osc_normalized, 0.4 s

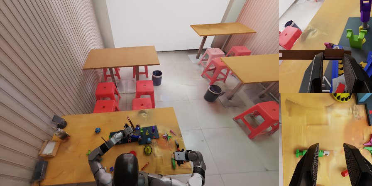R 148 -302 132, 24 58 -77, 97 -8 24, 31. L 378 -12 147, 58 -67 -45, -81 -45 -37, 23. Camera -74 -67 1085, 67 -2 -74, -6 -100 -3

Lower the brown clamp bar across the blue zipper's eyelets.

[0.000, 0.000, 0.000, 0.000, 0.000, 0.000, 0.23, -0.156, -0.205, -0.125, 0.313, 0.039, -0.349, 0.74]
